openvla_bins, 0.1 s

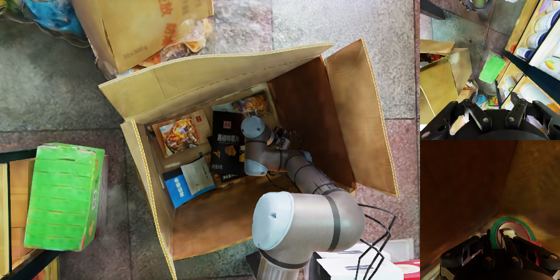R 283 29 1255, 46 24 85, -43 90 -2, 25. L -375 422 512, -25 -43 87, -93 36 -9, 87. Camera 1352, 8 2 -100

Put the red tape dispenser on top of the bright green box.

124 126 114 129 129 119 0 128 128 128 128 128 128 254
